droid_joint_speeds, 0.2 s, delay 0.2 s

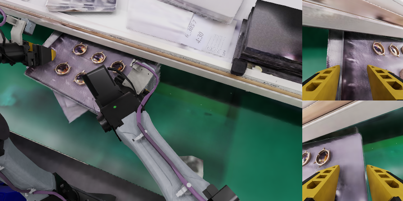R joints 57 120 103 -37 36 59, 369 154 168, 76 7 -65, -13 -96 -25, 56. L joints 49 112 94 -50 49 40, 381 481 173, 73 -31 -61, -15 -94 30, 55. Camera 103 -1 697, 41 16 -90, 37 -93 0

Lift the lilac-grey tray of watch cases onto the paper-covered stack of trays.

[-0.04, 0.10, 0.02, -0.05, 0.06, 0.02, 0.41, -0.03, 0.12, 0.01, 0.06, 0.01, 0.02, 0.41]
